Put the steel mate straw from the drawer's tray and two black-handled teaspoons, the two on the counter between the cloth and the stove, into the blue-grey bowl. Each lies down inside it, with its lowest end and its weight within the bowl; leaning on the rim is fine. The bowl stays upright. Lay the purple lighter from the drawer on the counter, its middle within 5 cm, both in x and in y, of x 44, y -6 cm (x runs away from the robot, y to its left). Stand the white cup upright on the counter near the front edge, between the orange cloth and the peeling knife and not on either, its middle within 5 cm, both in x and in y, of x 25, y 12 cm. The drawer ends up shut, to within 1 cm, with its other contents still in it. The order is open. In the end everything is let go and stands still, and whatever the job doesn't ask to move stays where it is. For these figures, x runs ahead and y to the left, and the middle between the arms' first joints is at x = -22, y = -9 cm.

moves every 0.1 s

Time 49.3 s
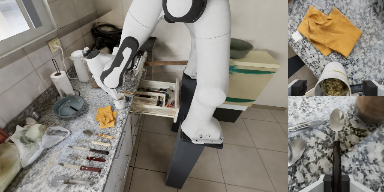C541 R443669482480597484440500580012e538545501 L450643414513599511430501572075e530515386

R500510499
R500508498
R500506498
R500504498
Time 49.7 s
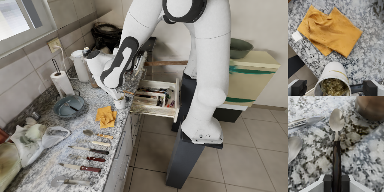C541 R443671483480597485440500580012e537546501 L450643414513599511430501572075e530515386

R500502498
R500502498499502501518
R500502498499502501518
R501502499499501500514
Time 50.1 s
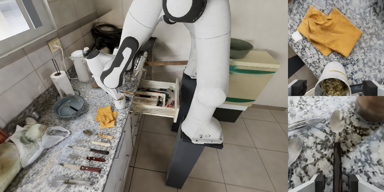C541 R442671482479596484441500581030e537547501 L450643414513599511430501572075e530515386

hold
hold
hold
hold
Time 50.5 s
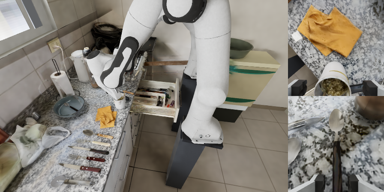C541 R442671482479596484441501581030e537547501 L450643414513599511430501572075e530515386

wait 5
R504485504
R508470506
R511459509
R520452514501502499500 L493501513499503503495
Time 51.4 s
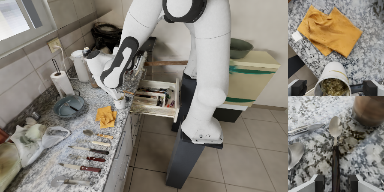C541 R441667482477596483441500581030e538544502 L450643414513599512431500572075e530515386

R530450519501504497500 L486503527497505505495
R538452522501506496500 L481504537495507506495
R545457525502507494507 L477507546493507507493
R549462526502509494507 L475509550492506507493
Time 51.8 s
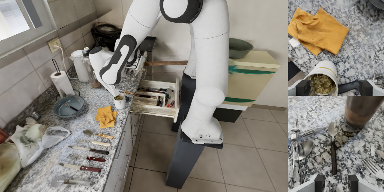C541 R447655487477596485446500584033e545534504 L447642423507599508437498577060e529517389

R551466526502510493506 L475511550492506507493
R552467526502511493507 L479511541493508506495
R553468526501511493507 L482510531494511505493
R551468525501511494505 L485508522495512504500
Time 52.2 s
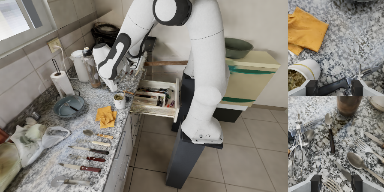C541 R457648494479597488455501589040e554524505 L443645435502600503446499584048e526521395

R552468525501511494506 L487505514496514503500
R552467525501511494506 L489503511497516502500
R551468524501511494505 L491502509498517501500
R552468524500511494507 L492502510499518501496
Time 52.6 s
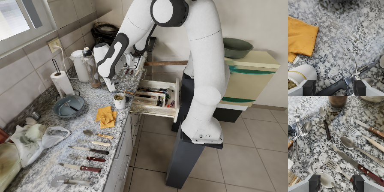C541 R468641501482598492465501594044e563516508 L442646438500600501459499591051e525522397

R553468524500511495507 L493502510499519500500
R552469523499511495505 L493502510499519500500
R553469523499511495507 L492503509499519500500
R553469522499512494507 L492503508499519500500
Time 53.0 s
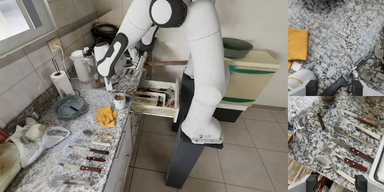C541 R478634508484599495475501597052e574510512 L442646440500600501478499597044e524523397

R552470521499511495505 L492503508498518500500
R552469521499512495506 L493503508498519500500
R553469521498512495506 L493503509498519500500
R552471520498511495505 L493503509499519499500
